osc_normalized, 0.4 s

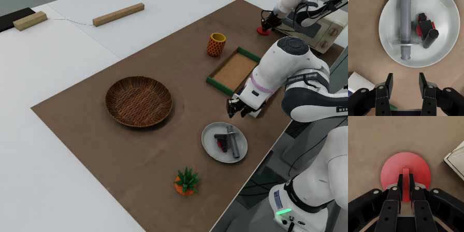R 612 -459 25, 28 -31 -91, -71 -70 2, 12. L 347 371 126, 12 -9 -99, 64 77 1, 46. Camera 237 973 761, 33 -52 -79, -74 -66 13

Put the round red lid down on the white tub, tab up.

[0.002, 0.000, -0.002, -0.010, -0.001, 0.000, 0.99, 0.000, 0.000, 0.000, 0.000, 0.000, 0.000, -0.06]
